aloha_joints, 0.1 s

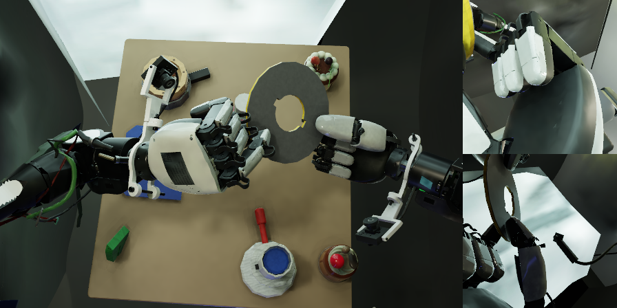R joints -44 -55 73 -56 38 136, 446 -117 208, 58 54 61, -35 -51 79, 4, tips 44 87 62, 44 58 68, 22 75 5, 35 74 -9, 46 75 -28. L joints 31 -71 71 45 -83 70, 408 -35 244, 4 -83 -56, -36 -53 77, 5, tips 40 -89 68, 38 -57 70, 22 -73 14, 36 -74 -2, 50 -73 -16. Camera 174 10 870, 31 -1 -95, 5 -100 3
[0.536, -1.234, 1.245, 0.789, -1.447, 1.225, 0.05, 0.040, -0.089, 0.068, 0.038, -0.057, 0.070, 0.022, -0.073, 0.014, 0.036, -0.074, -0.002, 0.050, -0.073, -0.016, -0.767, -0.954, 1.277, -0.972, 0.665, 2.368, 0.04, 0.044, 0.087, 0.062, 0.044, 0.058, 0.068, 0.022, 0.075, 0.005, 0.035, 0.074, -0.009, 0.046, 0.075, -0.028]

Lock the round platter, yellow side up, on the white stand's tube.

[0.536, -1.234, 1.245, 0.789, -1.448, 1.225, 0.00, 0.040, -0.089, 0.068, 0.038, -0.057, 0.070, 0.022, -0.073, 0.014, 0.036, -0.074, -0.002, 0.050, -0.073, -0.016, -0.766, -0.954, 1.277, -0.973, 0.666, 2.368, 0.00, 0.044, 0.088, 0.062, 0.044, 0.058, 0.068, 0.022, 0.075, 0.005, 0.035, 0.074, -0.009, 0.046, 0.075, -0.028]
